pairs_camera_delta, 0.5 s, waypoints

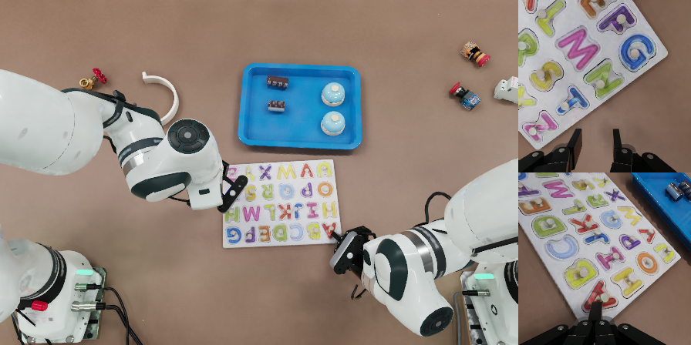R 194 159 1026, -32 -30 90, 52 -85 -9, 0. L -117 55 1040, 1 35 94, -58 77 -28, 36. Camera 1043, -3 -35 -93

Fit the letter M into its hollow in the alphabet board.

R: position x=+4 y=+8 z=+10 rotation rx=-0.6 ry=+0.0 rz=+0.0 grip=-1 | L: position x=-78 y=-54 z=+7 rotation rx=-0.3 ry=+3.1 rz=+6.6 grip=-1
